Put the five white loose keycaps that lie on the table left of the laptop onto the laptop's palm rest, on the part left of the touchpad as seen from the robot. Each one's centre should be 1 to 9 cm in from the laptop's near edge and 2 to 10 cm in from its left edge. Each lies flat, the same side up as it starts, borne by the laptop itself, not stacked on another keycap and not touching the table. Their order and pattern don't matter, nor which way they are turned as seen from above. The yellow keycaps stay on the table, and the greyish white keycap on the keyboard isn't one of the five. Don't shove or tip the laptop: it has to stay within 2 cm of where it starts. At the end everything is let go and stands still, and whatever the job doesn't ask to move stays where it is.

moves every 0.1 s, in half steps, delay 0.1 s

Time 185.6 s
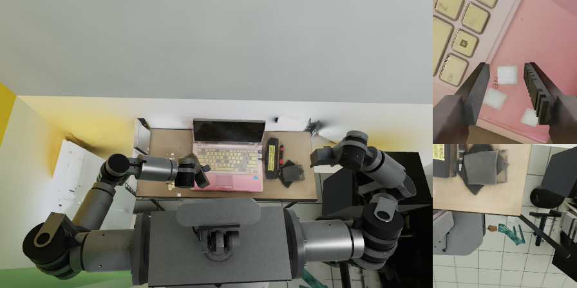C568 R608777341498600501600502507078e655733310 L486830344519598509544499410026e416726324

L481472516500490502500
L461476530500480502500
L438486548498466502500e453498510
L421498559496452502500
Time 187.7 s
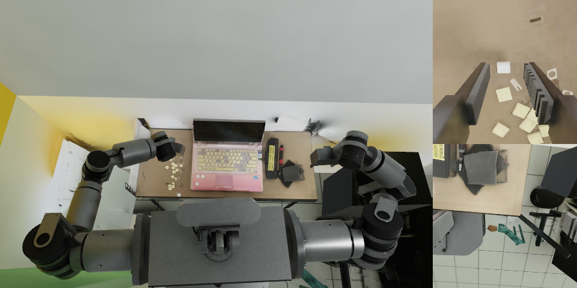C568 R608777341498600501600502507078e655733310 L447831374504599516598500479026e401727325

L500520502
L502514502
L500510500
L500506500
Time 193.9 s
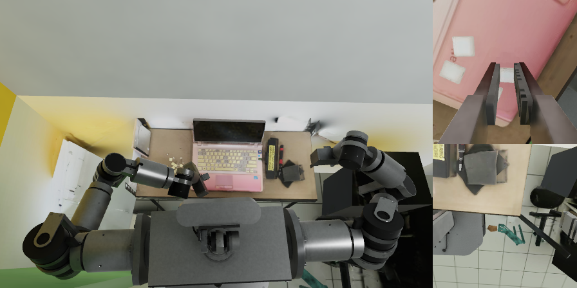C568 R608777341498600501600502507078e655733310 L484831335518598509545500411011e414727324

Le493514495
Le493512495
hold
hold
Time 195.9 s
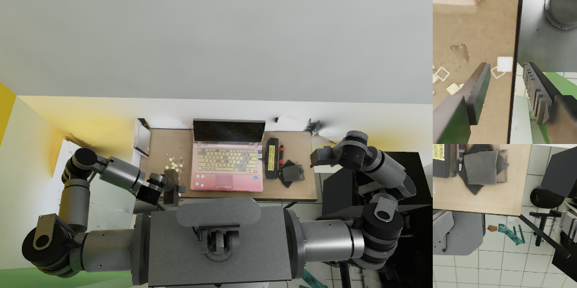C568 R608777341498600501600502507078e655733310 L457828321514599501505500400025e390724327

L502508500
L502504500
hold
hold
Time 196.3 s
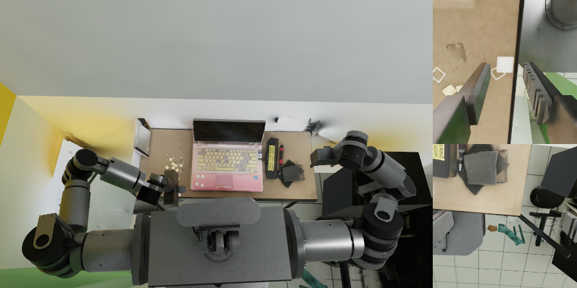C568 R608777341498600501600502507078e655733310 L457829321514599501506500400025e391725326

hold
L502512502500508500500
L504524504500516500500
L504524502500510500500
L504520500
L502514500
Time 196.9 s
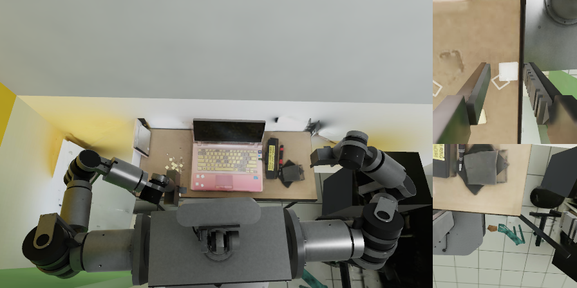C568 R608777341498600501600502507078e655733310 L458834322514599500498500400025e393726326

L502510500
L502506500
hold
hold
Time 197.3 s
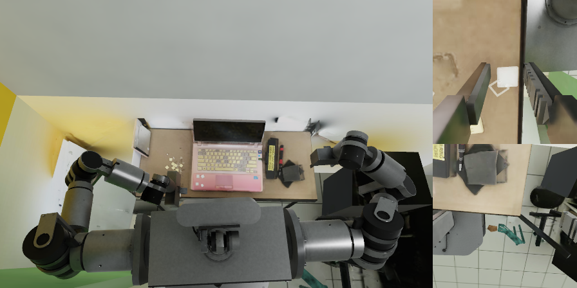C568 R608777341498600501600502507078e655733310 L458836322514599500498500400025e394727325

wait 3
L500502500500500500495
L500502500500500500495
L500498500500500500489
L500496500500500500489
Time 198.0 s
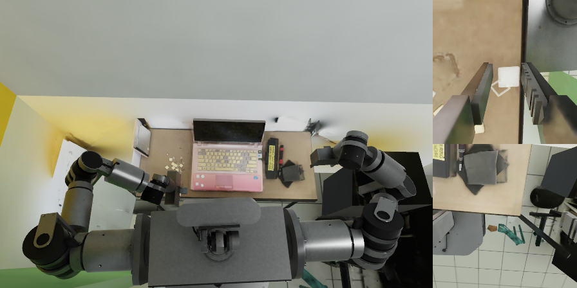C568 R608777341498600501600502507078e655733310 L458836322514599500498500400015e394727325

L500496500500500500492
L500496500500500500493
L500498500500500500495
L500500500500500500495
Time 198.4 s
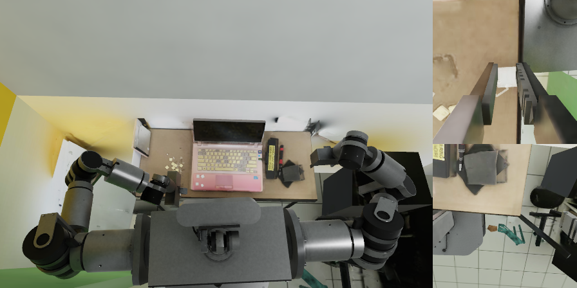C568 R608777341498600501600502507078e655733310 L458835322514599500498500400014e394727326

L498500500500500500505
L498494500
L498490500
L498480500
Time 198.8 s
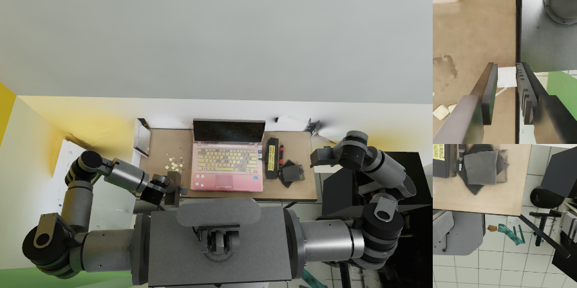C568 R608777341498600501600502507078e655733310 L458834321514599500497500400014e393726326

L498470500
L517470510502498496500
L538472517501496494500
L558482521499494492500
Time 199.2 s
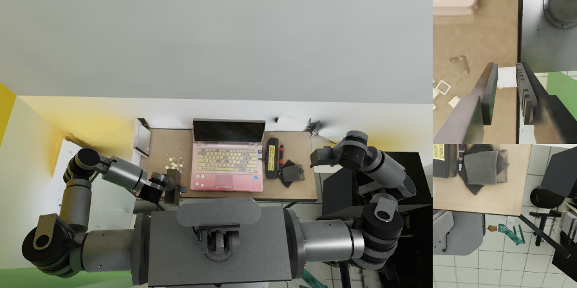C568 R608777341498600501600502507078e655733310 L461828323516599500499500400014e394724327

L577492527499492488500
L587496528501492486500
L591494530501492484500
L581496529501492486500
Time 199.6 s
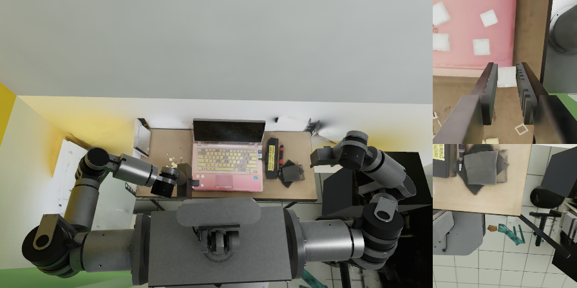C568 R608777341498600501600502507078e655733310 L479827331525597502506501400014e403724327

L572496524501492488500
L550508516499496494500
L531518507
L516520503
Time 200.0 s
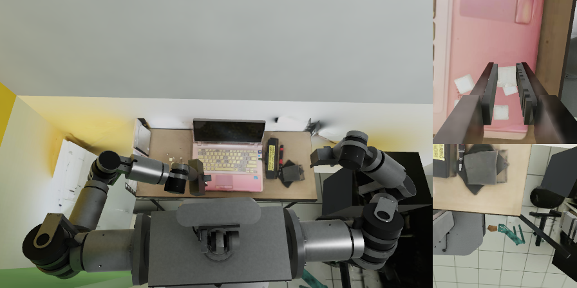C568 R608777341498600501600502507078e655733310 L490828335531595503509500400014e410726325

L504518498
L500512498
L500508500
L500506500
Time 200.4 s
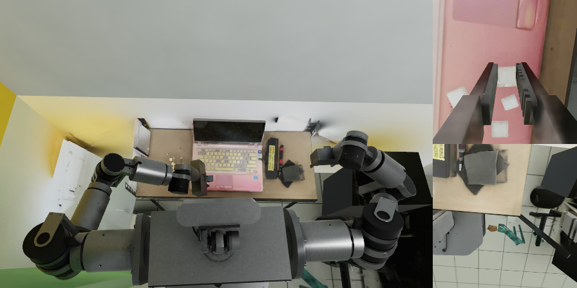C568 R608777341498600501600502507078e655733310 L491830335531595503510500400014e413728324

hold
hold
hold
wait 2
L500500500500500500514
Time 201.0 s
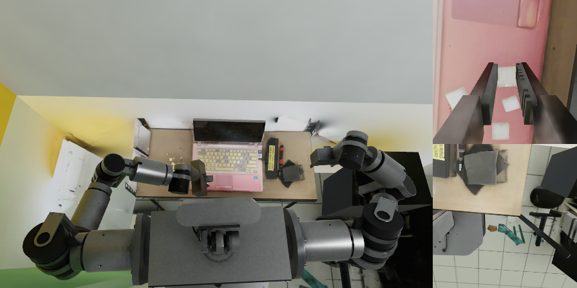C568 R608777341498600501600502507078e655733310 L491831335531595503509500400014e413728324

L500500500500500500512
L500490500
L500480500
L494466503500496502500
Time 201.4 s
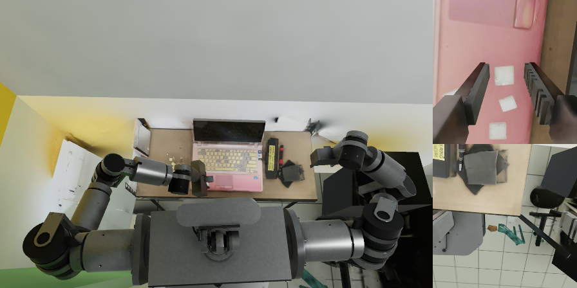C568 R608777341498600501600502507078e655733310 L491829334531595503509500400026e412727324

L490454503500492502500
L465448511500488502500
L443448517500482504500
L438452520501480506500
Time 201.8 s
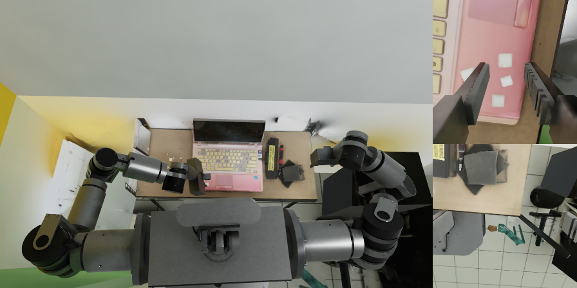C568 R608777341498600501600502507078e655733310 L486820334529596504517499401026e407722327

L439454518500482504500
L453464514500486504500
L465474511500490502500
L479484508500494500500e478498500
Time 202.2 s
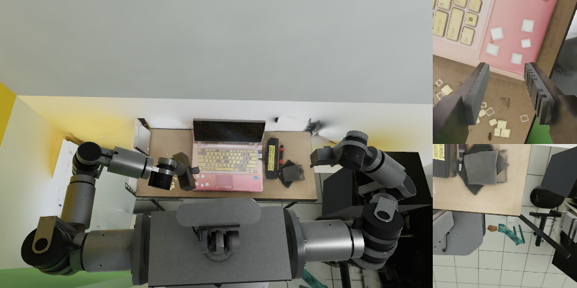C568 R608777341498600501600502507078e655733310 L474811337525596507529500404026e396716329

L488490505500496502500
L496496502
hold
hold
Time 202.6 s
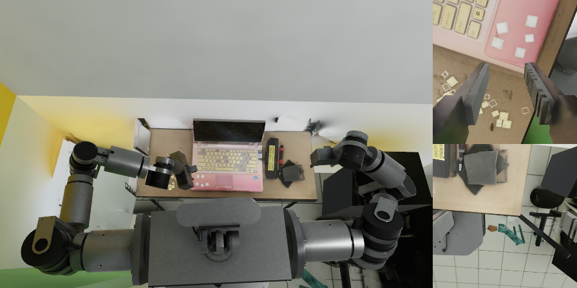C568 R608777341498600501600502507078e655733310 L473810338524597508531500405026e395715329

hold
hold
hold
hold
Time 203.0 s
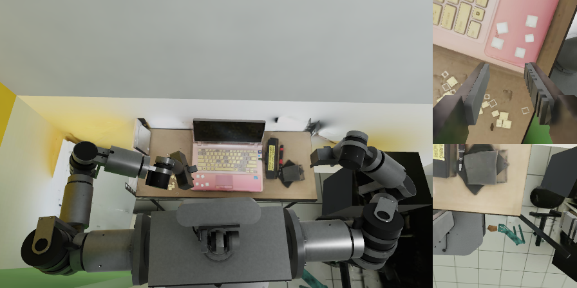C568 R608777341498600501600502507078e655733310 L473810338524597508531500405026e395715329

hold
hold
hold
hold
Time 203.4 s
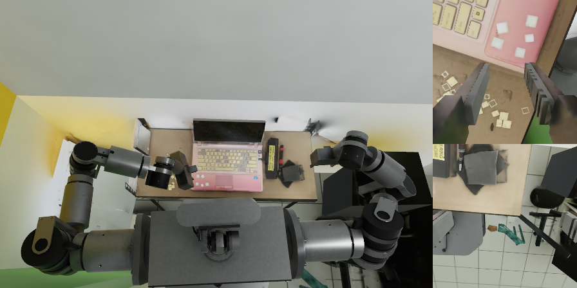C568 R608777341498600501600502507078e655733310 L473810338524597508531500405026e395715329

hold
hold
hold
hold
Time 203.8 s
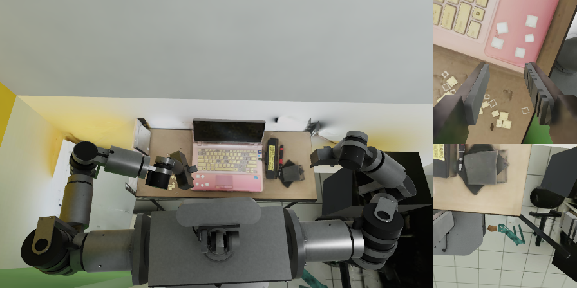C568 R608777341498600501600502507078e655733310 L473810338524597508531500405026e395715329

done
